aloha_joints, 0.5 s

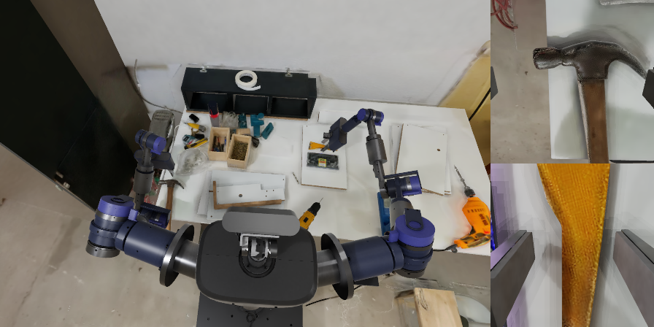R joints 148 -59 -108 -43 54 94 -75, 670 -350 39, 6 34 -94, 99 -14 1, 47. L joints 59 82 -91 -110 -12 139 -18, 411 465 110, 1 0 -100, -4 -100 0, 90. Camera -189 19 1314, 49 3 -87, 7 -100 0
[1.036, 1.438, -1.585, -1.914, -0.214, 2.423, -0.319, 1.00, 2.592, -1.032, -1.891, -0.758, 0.937, 1.645, -1.304, 0.52]

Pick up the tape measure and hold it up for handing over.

[1.036, 1.438, -1.585, -1.914, -0.214, 2.423, -0.319, 1.00, 2.610, -1.030, -1.885, -0.866, 0.937, 1.742, -1.214, 0.77]
